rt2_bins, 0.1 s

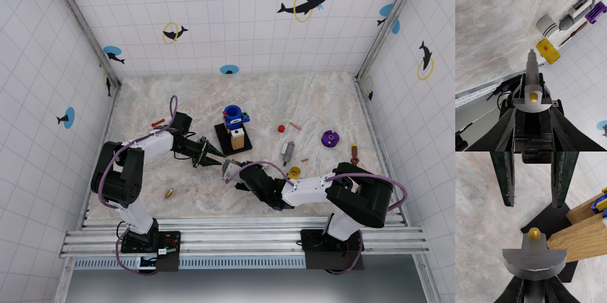R 251 5 86, 75 46 -48, 66 -43 62, 16. L 264 64 112, -15 -88 -46, 66 -43 61, 27. Camera -174 2 945, 49 4 -87, 0 -100 -4

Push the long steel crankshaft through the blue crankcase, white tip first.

0 128 128 128 128 128 128 255 128 126 127 128 128 128 179
